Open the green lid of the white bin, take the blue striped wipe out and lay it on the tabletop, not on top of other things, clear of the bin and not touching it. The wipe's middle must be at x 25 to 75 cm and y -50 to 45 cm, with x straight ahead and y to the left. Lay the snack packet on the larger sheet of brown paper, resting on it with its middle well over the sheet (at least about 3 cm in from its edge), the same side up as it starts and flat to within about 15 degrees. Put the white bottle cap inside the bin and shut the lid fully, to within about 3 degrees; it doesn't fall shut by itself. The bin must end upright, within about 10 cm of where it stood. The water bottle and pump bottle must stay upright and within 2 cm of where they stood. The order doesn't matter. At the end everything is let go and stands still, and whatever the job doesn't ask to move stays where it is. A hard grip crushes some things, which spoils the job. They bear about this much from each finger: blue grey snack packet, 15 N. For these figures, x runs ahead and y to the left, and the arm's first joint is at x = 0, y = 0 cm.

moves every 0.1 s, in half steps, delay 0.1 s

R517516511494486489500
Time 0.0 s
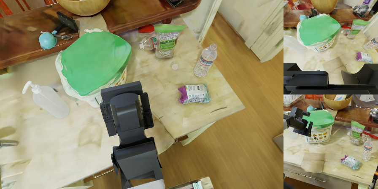C564 R490636297482568571597498526074

R535532521485470478500
R571550547475454463500
R601574562464444450500
R617590563457436443500
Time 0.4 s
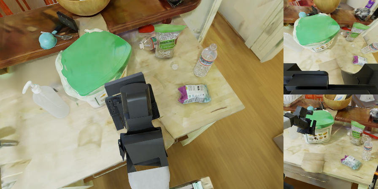C564 R497636304482571569593489535074

R621594555451428441500
R616586551451424441500
R616582551450422442500
R618582547449422444500
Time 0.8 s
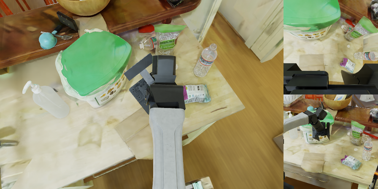C564 R517646320489585552575473561074

R622584545447424442500
R623588538446426441500
R621588534444426440500
R613584529444430440500
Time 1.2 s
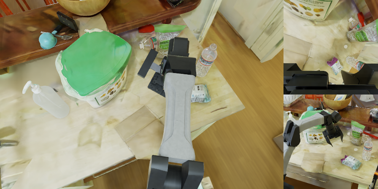C564 R535654334499593536542467585074

R607580529446432441500
R585578511447442448500
R566576496449450455500
R543568480452462466500
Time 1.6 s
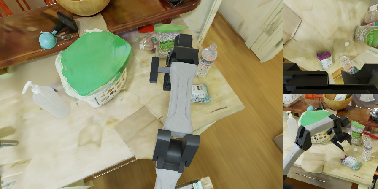C564 R550662344517595525508474596074

R530558479460470476500
R519546480468480484500
R512540478473488491500
R509538478477492495500
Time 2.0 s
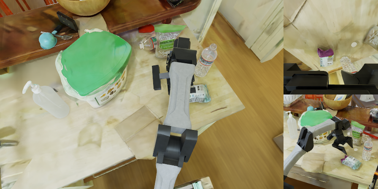C564 R554666344525595518493484598074

R506540479479494496500
R503544476477496498500
R503544476477496498500
R503542476479498499500
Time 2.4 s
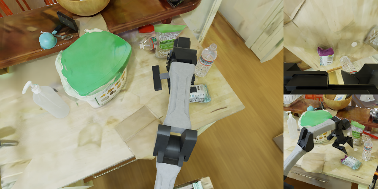C564 R554666344527595516491486599074

R502530483486498500500
R501510490
R501496499
R501496499
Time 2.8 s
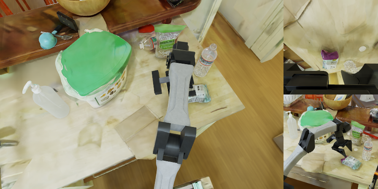C564 R554671342527596509490494599074

R501494499
R501496499
R501494499
R501494501
R502488504
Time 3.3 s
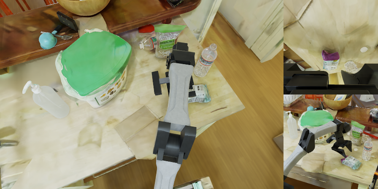C564 R554672341526596507490496599074

R502486504
R500486506
R500486506
R500486506
R500486506
R500488506
R500488506
R500488506
R500490506
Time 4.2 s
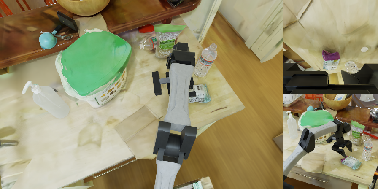C564 R555672341526596507490495599074

R499494504
R499496504
R499496504
R499498504
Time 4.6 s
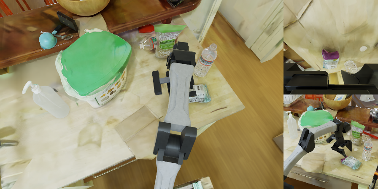C564 R555671341527596508490495599074

hold
hold
hold
hold
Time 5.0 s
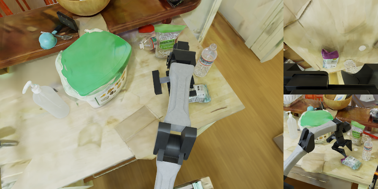C564 R555670342527596509490494599074

R500504500
R507520510503500500500
R515536519507500498500
R519556518
R523574508
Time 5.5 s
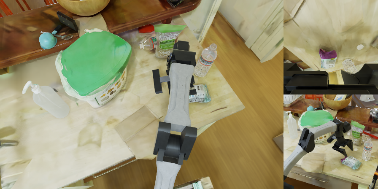C564 R555672344527595512490490599074

R521570504
R517558502497498500500
R513548501
R507548498
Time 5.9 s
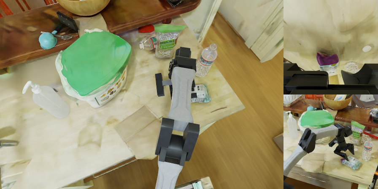C564 R559679345528595513491489599074

R503548491492498500500
R502540489490498502500
R501534490492498503500
R501534490492498503500
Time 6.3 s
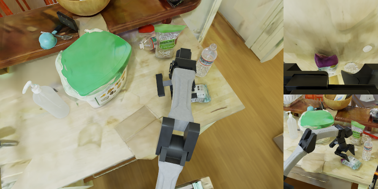C564 R559681345528595514491488599074

R501534490490498502500
R500534492490498502500
R498532490493498502500
R498532490493498502500
R498532490493498502500
R498522496494498500500
R497514500
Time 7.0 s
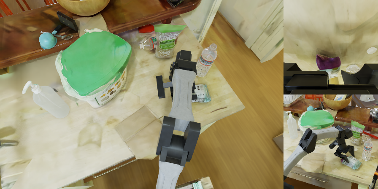C564 R560683344528595512491491599074

R497512500
R497510500
R497508500
R497506500
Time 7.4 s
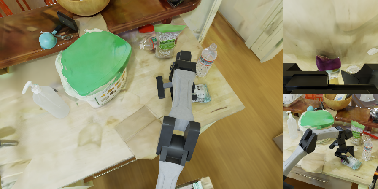C564 R560684344528595511490491599074

R497504500
hold
hold
hold
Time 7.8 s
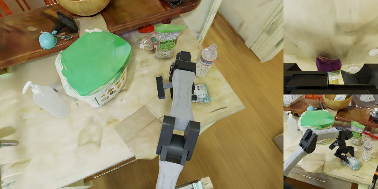C564 R560685344528595511490492599074

hold
R501502496
R501504490
R500504492500500500495
R498496496501500501495
R497486497503500503494
R494486497503500503494
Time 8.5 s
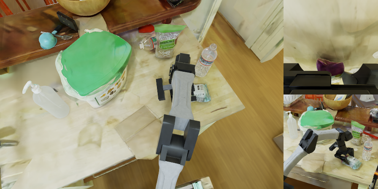C564 R560688343529595510490493599069

R494486497503500503495
R494486497503500503494
R496486499503500503495
R497486497501500501495
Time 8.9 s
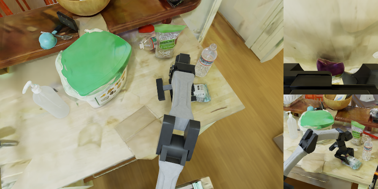C564 R560688343529595510490493599068

R494460497503500503507
R490434496504502501500
R465408481506502503500
R442382468508504500500
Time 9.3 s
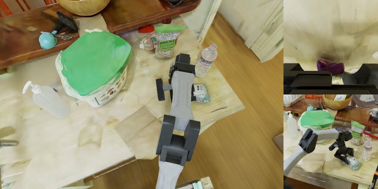C564 R559687342527596509490493599068

R410382444510506498500
R380400423507504498500
R368432410504506498500
R372456411503508497500
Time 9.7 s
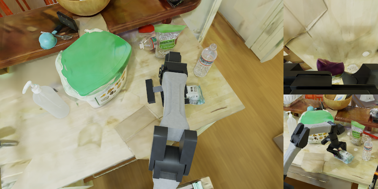C564 R545674332525596510489492599068

R382468412506512497500
R388470417510514495500
R388472420513514495500
R386474426514512494500
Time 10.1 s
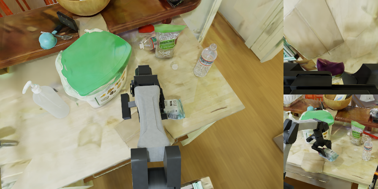C564 R523672315524597505488498599068

R397490437515510495500
R409504448515510495500
R445522468514512494500
R469532490515512495500
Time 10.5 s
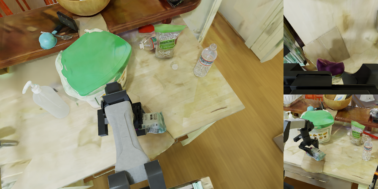C564 R504675302524597505486499599068

R492534509515512495500
R501534517515510495500
R504528523515508495500
R505528521511506494500
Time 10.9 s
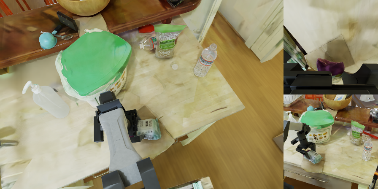C564 R501681298524597506488497599068

R506518520510506493514
R506510520508506491506
R509506517507506493500
R509504514505506491500
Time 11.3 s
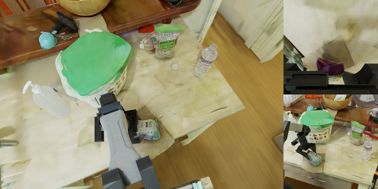C564 R501683299523597508489495599075

R509504514505504491500
R509504511505504491500
R507504510504504493500
R506500508503504494500
